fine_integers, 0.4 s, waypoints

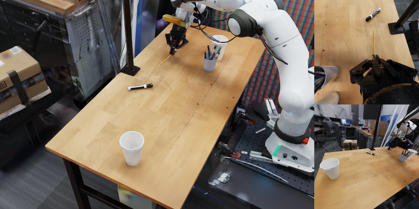R 672 -165 65, 0 50 -86, 100 0 0, 6. Camera -50 1011 989, 42 -60 -69, -82 -57 0
67239,-16470,6490,-19236,-19257,-5249,628

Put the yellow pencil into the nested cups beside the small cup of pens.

63709,-23010,17793,-20306,-22938,-971,16
